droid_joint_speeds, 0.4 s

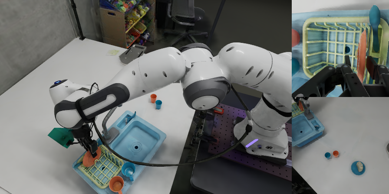R joints 24 68 -5 -54 28 106 116, 637 344 134, -34 27 -90, 90 -19 -40, 33. Camera 299 539 884, 24 -60 -76, -93 -38 0

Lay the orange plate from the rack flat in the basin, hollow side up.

[0.01, -0.02, -0.01, -0.03, -0.01, 0.02, 0.00, 1.00]
